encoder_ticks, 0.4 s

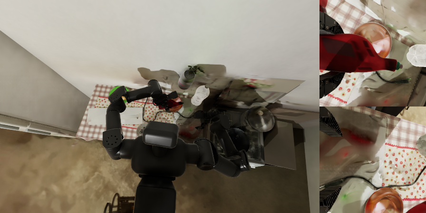R joints 24 -53 -6 -125 19 20 81, 274 -296 156, -2 34 -94, 100 4 0, 105. L joints -70 19 -79 -94 92 77 26, 390 -35 183, 10 -25 -96, -91 -41 1, 70. Camera -3 5 1350, 31 2 -95, 8 -100 1
2316,1445,1984,622,2266,2276,2964,105,1247,2270,1147,982,3096,2928,2339,70

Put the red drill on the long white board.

2316,1445,1984,622,2266,2276,2964,105,1235,2274,1141,983,3103,2928,2343,30
